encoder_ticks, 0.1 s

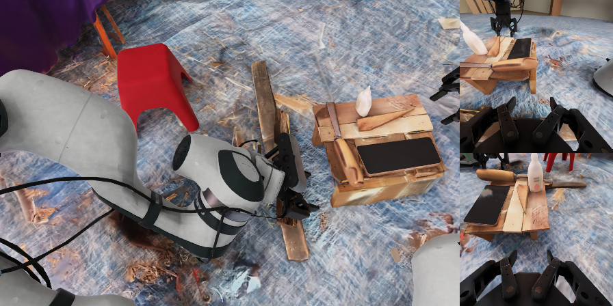R joints 94 -56 -122 -100 -17 113 -114, 512 -522 101, 2 58 -82, 100 -3 0, 74. L joints -144 -56 103 -150 -44 195 114, 325 -153 106, -1 -74 -67, -100 0 2, 82. Camera 13 9 856, 51 2 -86, -9 -99 -8
3112,1413,656,910,1850,3335,752,74,411,1406,3214,339,1548,4266,3340,82

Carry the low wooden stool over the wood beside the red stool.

3117,1408,653,921,1843,3328,739,74,403,1394,3222,346,1559,4276,3344,82
